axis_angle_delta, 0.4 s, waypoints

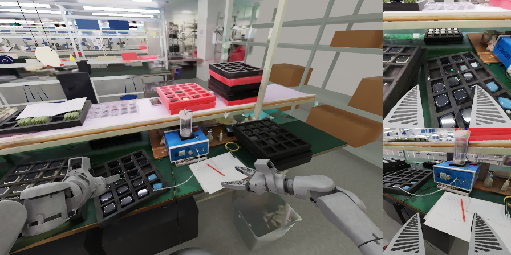R 401 -160 102, 59 66 -46, 75 -66 0, 119. L 321 393 164, 73 22 -64, 29 -96 0, 119. Base. Camera -115 26 671, 86 0 -51, 0 -100 0

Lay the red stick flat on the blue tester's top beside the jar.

right position: 0.0 0.0 0.0; rotation: -0.38 0.67 -0.64 0.1
left position: 0.0 0.0 0.0; rotation: 0.16 0.16 -0.98 0.1
base: 1.8 0.7 -1.1
